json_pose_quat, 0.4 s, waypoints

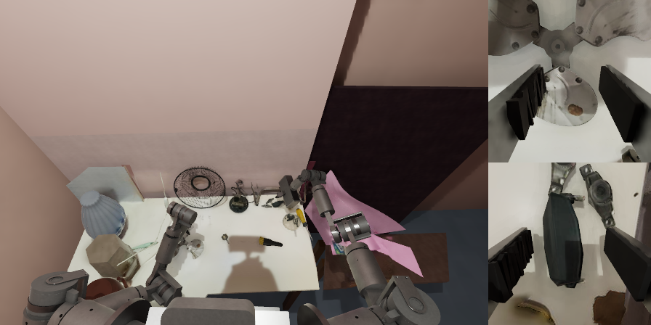R 689 -243 35, 3 36 -93, 97 22 12, 54. L 439 264 75, 0 0 -100, 91 -41 0, 40. Camera -86 -64 1299, 65 2 -76, 3 -100 -1
{"right": {"position": [0.689, -0.243, 0.035], "rotation": [0.098, -0.606, -0.775, -0.154], "gripper": 0.054}, "left": {"position": [0.439, 0.264, 0.075], "rotation": [0.001, -0.840, -0.543, -0.002], "gripper": 0.040}}

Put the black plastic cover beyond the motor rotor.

{"right": {"position": [0.686, -0.244, 0.022], "rotation": [0.100, -0.606, -0.775, -0.153]}, "left": {"rotation": [0.001, -0.839, -0.544, -0.002]}}
